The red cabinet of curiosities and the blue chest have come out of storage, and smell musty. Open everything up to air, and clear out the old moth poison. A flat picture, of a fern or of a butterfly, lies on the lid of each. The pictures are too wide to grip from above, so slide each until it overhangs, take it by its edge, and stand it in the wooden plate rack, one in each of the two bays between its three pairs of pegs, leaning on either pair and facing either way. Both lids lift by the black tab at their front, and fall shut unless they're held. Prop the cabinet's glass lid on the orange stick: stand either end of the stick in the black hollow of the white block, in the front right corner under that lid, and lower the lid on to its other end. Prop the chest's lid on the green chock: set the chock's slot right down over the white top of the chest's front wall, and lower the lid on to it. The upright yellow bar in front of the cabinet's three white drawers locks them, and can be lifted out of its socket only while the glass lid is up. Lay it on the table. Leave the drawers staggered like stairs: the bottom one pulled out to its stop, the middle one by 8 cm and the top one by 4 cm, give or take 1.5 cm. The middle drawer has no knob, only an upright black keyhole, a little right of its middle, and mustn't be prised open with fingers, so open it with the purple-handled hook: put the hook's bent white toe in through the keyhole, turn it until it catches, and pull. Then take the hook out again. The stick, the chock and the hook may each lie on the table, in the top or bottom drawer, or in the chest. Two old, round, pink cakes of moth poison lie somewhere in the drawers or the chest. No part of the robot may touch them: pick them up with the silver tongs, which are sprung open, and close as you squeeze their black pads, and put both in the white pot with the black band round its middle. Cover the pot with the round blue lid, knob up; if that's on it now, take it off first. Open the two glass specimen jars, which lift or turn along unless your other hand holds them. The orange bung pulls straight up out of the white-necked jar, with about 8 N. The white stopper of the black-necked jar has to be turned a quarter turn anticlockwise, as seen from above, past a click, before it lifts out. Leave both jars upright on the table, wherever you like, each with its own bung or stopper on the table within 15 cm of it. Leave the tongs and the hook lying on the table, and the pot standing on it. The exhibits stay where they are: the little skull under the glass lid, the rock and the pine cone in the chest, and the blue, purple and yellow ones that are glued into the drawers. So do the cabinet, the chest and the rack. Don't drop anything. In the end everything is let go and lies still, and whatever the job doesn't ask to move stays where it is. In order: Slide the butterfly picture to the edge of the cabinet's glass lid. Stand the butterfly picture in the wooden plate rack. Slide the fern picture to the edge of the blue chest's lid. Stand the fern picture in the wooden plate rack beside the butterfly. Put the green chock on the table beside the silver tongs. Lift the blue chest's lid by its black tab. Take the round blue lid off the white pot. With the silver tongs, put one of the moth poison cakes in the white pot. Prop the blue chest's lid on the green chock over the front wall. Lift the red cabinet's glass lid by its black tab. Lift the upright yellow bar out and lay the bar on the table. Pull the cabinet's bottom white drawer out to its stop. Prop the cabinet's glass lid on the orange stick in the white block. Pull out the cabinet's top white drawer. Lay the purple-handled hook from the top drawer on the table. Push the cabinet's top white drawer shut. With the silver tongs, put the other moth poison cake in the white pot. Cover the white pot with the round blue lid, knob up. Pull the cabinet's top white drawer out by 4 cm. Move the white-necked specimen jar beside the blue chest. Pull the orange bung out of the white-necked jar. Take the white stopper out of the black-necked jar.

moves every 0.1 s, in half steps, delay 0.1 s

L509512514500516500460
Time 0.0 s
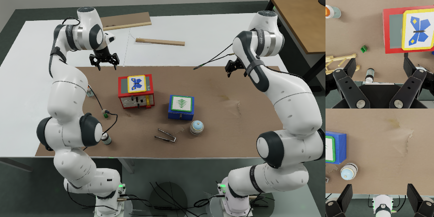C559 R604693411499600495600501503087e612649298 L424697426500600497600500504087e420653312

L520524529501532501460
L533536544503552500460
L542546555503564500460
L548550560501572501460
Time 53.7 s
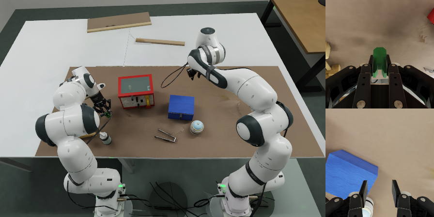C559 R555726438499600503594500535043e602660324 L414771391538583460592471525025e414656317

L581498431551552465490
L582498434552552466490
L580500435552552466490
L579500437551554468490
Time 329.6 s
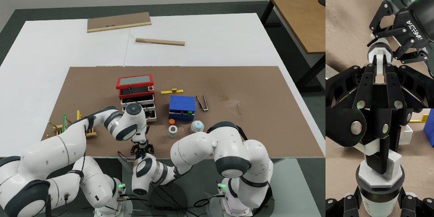C559 R471775350495545589600500506055e565667302 L472759345501600499446500416012e391654266

L499502501500404503490
L499502501500404503490
L499502501500406503490
L499502501500408503490
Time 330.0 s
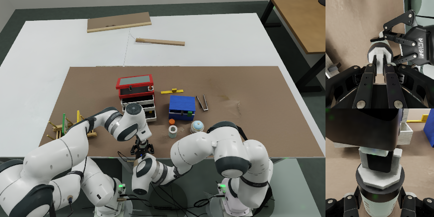C559 R471775350495545589600500506055e565667302 L472759345501600499490499401012e394654262

L497502500501422501490
L499502499501434501490
L499502499501454501490
L499502499501468501490
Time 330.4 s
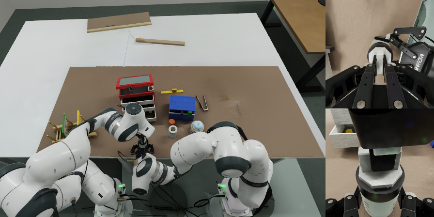C559 R472775350495545589600500505055e565667302 L472759346500600500522500403012e397654260

L499502499500480500490
L497502497500486500490
L497490497499488501490
L497478494499488501490
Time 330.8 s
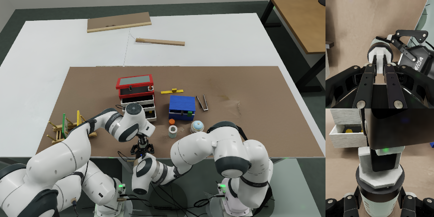C559 R471775350495545589600500505055e565667302 L472759346500600500527500404013e398654260

L497468494499490501490
L497456494499492501490
L498444496499492501490
R504504498 L501434496500494500490
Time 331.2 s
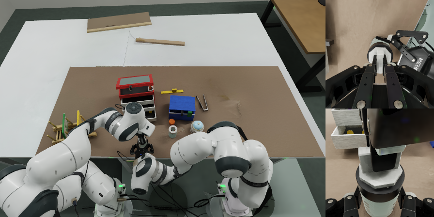C559 R471773350495545589600501505055e565667302 L471758346499600499529499404013e398654259

R507510498 L503424497501494499490
R508514497 L506418497503494497490
R504510496 L503438494
L501460490
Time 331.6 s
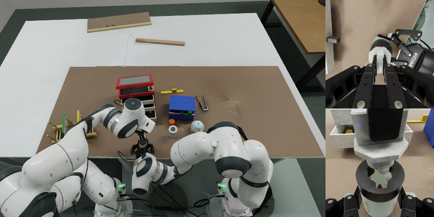C559 R471775350495545589600500506055e565667302 L472748347501600501530500405013e396655257

L498482485
L498492485
L498494485
L498494485
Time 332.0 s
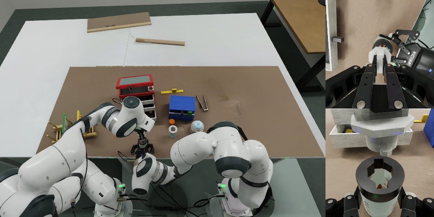C559 R471775350495545589600500506055e565667302 L471747347500600500531500405013e396655256

L501494487
L500494492
L501496496
hold
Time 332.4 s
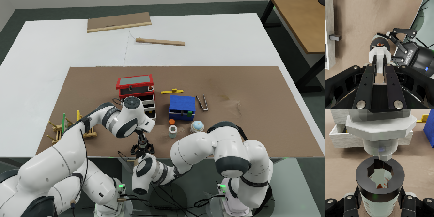C559 R471775350495545589600500506055e565667302 L471746346500600500532500405013e396656256

hold
hold
hold
hold
hold
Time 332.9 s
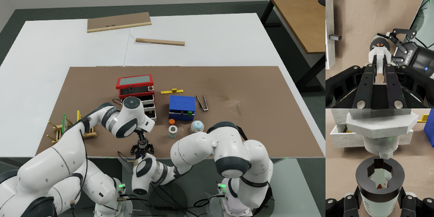C559 R471775350495545589600500505055e565667302 L472746346500600500532500405013e397655257

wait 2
L522496514499500501490
L545490527497500503490
R500500503500500500529 L575508546
R500500503500500500529 L596528560
R500500503500500500529 L596564560
R500498503500500500521 L592588556
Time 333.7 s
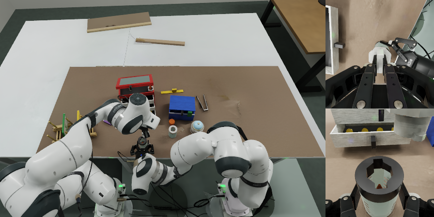C559 R471775350495545589600500505080e565667302 L482748352499600499532500405013e405651265

R500498503500500500508 L572600543499500501490
L555600531501500499490
R506484487 L538592521
R510468471501500499500 L526586513
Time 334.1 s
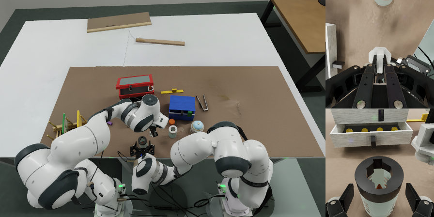C559 R471775349495546589600500505084e565666301 L489760356498600499532499405013e414648275

R511452456 L516582506
R516440447 L511578502
R519438450507500495500 L510566501
R522440452507500493500 L508556500504502496490
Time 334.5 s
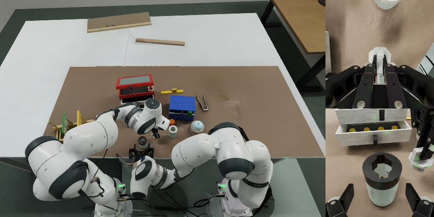C559 R470770342495548588600503505084e566665299 L490770357499600498532499405013e419647281

R518454462507500493500 L508546497
R513466471507498495500 L505542494503502497490
R513476485507498495500 L505530494
R515482495507498495500 L504522496
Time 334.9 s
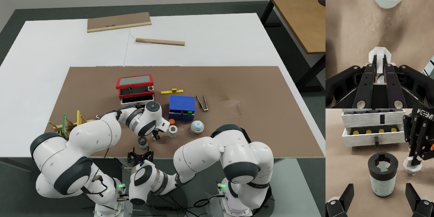C559 R470766337494548588600503505084e568663297 L490775357499600498532499405013e421647284

R517484499507500493500 L506516497
R517484499508500494500 L506512497
R516484501508500494500 L506512497
R516484501508500494500 L506512497
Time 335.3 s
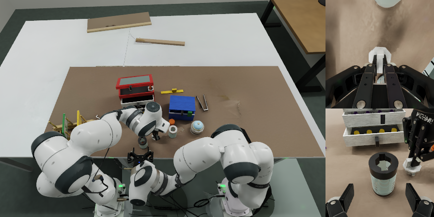C559 R470766337494547588600503505084e568663296 L490776357499600499532499405013e421648284

R514486499505500494500 L506512497
R511488499 L501508499
R507492501 L500504500
R503496503
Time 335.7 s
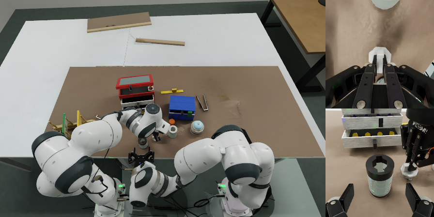C559 R472764336495545589600500505084e569662295 L491777356500600499531500405013e422648284

hold
R499504504
R499504501
R497504500
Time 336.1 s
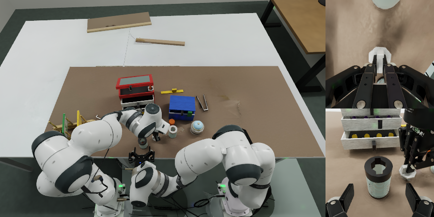C559 R472763337496545589600500505084e569662295 L491777356500600499532499405013e421648285

R496504499
R496504499
R496504499
R497504500
R497504500
R501480493 L499498501501500501525
R504458487 L499498501501500501525
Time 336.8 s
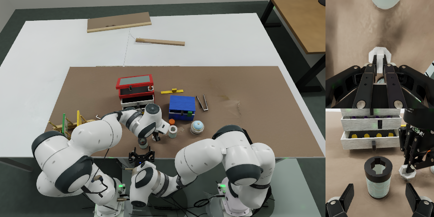C559 R473764337496545589600500505084e570661294 L491777356500600499532499405013e421648285

R505426477500498500500 L499498501501502501525
R504402471 L499498501501502501516
R504388466
R505384464501500499500
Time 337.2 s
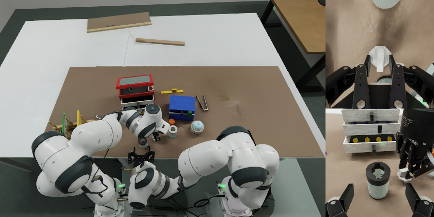C559 R473753333496546589600500505084e574658291 L491777357500600500531500405038e421648284

R504400469 L499478499
R503414473 L498458496
R503444481 L498434496
R502464489 L495418493
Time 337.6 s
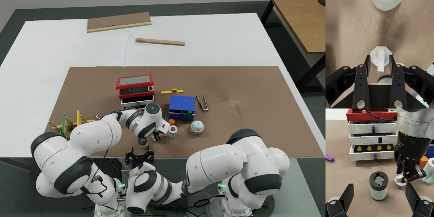C559 R473740329495546589600500505084e580655287 L491774357500600501531501405038e420648283

R501478493500500500500 L495406493
R497482494 L495400493
R498484496 L494398492
R497486497 L494398492494500503500
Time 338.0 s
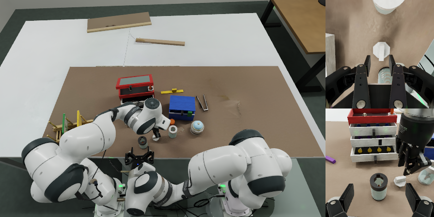C559 R473738328495546589600500505084e582654286 L492761358501600502531501405038e415648277

R497490497 L494406492
R497490497 L495412493
R500492497 L495442493
R500492497 L497468492
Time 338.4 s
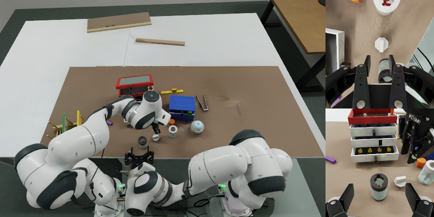C559 R473738328495546589600500506084e582654286 L491748358500600502531502405038e411648273

R499492499 L495488490
R501494501 L495496490
R502496504 L497498492
R502500504 L497498492
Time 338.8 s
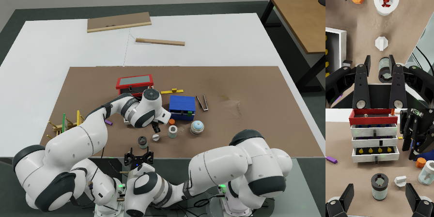C559 R472737327495546589600500506084e582654286 L491746357500600501531501405038e411648273

L497496494
L500496497
hold
hold
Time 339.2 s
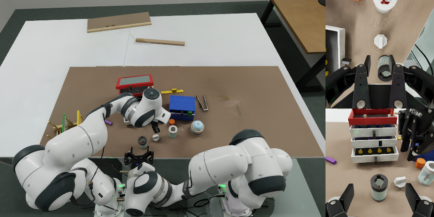C559 R473737328495546589600500505084e582654286 L490746357499600500531500405038e411648273

L504502498
L504504498
L503504500
hold
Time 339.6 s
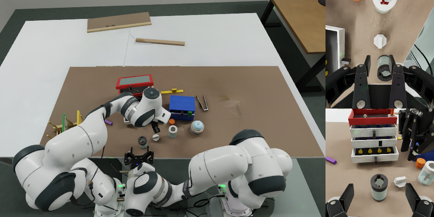C559 R472737328495546589600500505084e582654286 L491746356499600499532500405038e411648273

hold
hold
hold
hold
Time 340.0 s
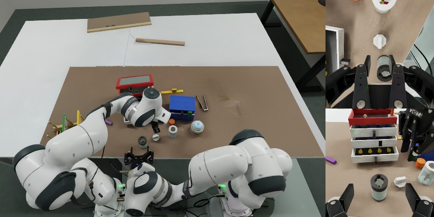C559 R472737328495546589600500505084e582654286 L491746356499600499531499405038e411648273

hold
hold
hold
hold
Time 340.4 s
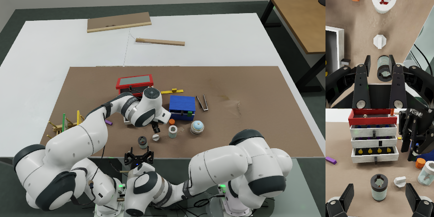C559 R472737328495546589600500505084e582654286 L491746357499600499531499405038e411648273

hold
hold
hold
hold
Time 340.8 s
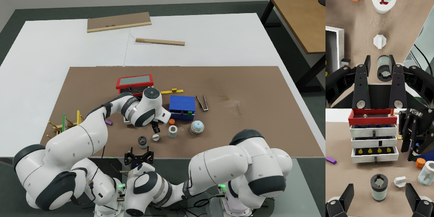C559 R472737328495546589600500505084e582654286 L491746357499600499531499405038e411648273

hold
hold
hold
hold
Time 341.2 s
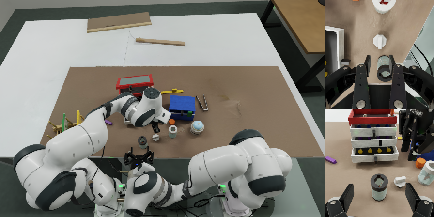C559 R473737328495546589600500505084e582654286 L491746357499600499531499405038e411648273

done
